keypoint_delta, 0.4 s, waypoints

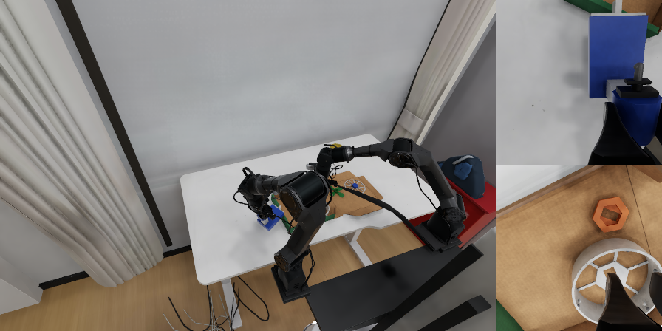R 305 881 742, 3 100 -2, 100 -3 -9, 30. L 51 807 581, 23 95 20, 70 -2 -71, 34. Camera 961, 0 69 73, 100 1 0

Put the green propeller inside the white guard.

R628503579488500500505501501 L500500500490500510510500490
